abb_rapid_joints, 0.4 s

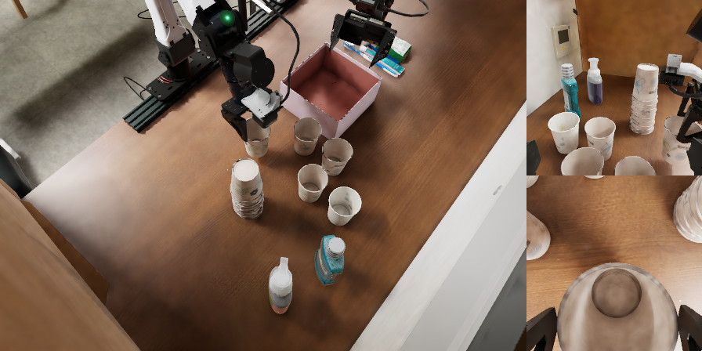R joints -5 79 51 -36 3 1, 318 -286 121, 39 -8 -92, -12 -99 3, 71. L joints -23 111 63 46 53 2, 407 -70 249, 24 -97 -2, -97 -24 2, 91. Camera 665 -661 871, -30 35 -89, 76 65 0
T_ROB_R: MoveAbsJ [-4.9,79.5,50.7,-36.4,2.8,1.1], vmax, fine, tool0;
T_ROB_R: g_MoveTo 70.8;
T_ROB_L: MoveAbsJ [-23.0,111.1,62.6,46.0,53.1,1.6], vmax, fine, tool0;
T_ROB_L: g_MoveTo 91.4;

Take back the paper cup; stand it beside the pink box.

T_ROB_R: MoveAbsJ [-5.1,81.0,46.1,-32.5,1.5,0.2], vmax, fine, tool0;
T_ROB_R: g_MoveTo 65.1;
T_ROB_L: g_MoveTo 91.9;
